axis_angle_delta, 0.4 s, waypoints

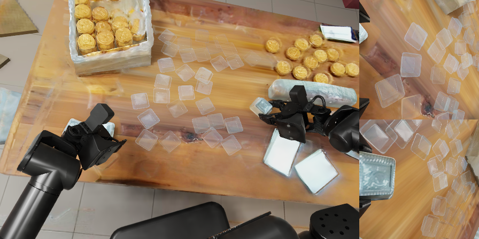R 401 -458 96, 63 32 -70, 45 -89 0, 63. L 515 93 102, 23 -67 -71, -95 -33 0, 98. Camera 204 145 990, 28 -28 -92, -39 -91 16

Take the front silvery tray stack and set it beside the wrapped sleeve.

right position: -4.9 -12.9 -1.4; rotation: 0.00 0.03 -1.00 27.8; gripper: 2.2
left position: 2.1 6.9 -1.4; rotation: -0.02 0.00 1.00 11.8; gripper: 9.8
